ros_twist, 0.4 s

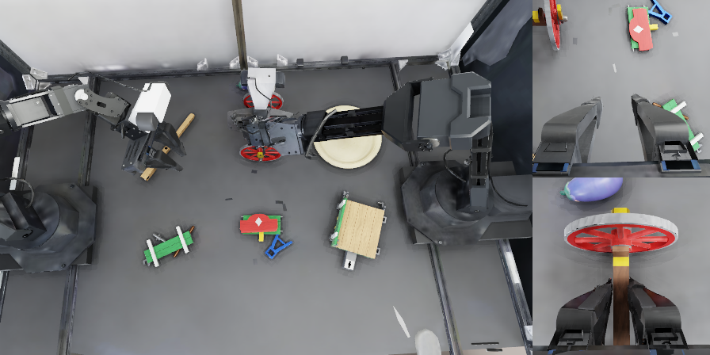R 239 -41 56, 59 -5 -81, -9 -100 -1, 14. L 92 134 179, -26 -59 -77, -97 18 19, 29. Camera -162 -30 810, 31 -1 -95, -6 -100 -1

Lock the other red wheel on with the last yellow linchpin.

right_twist: {linear: {x: 0.001, y: 0.001, z: 0.003}, angular: {x: 0.00, y: -0.01, z: 0.00}}
right_gripper: {position: 0.030}
left_twist: {linear: {x: 0.000, y: 0.000, z: 0.000}, angular: {x: 0.00, y: 0.00, z: 0.00}}
left_gripper: {position: 0.030}
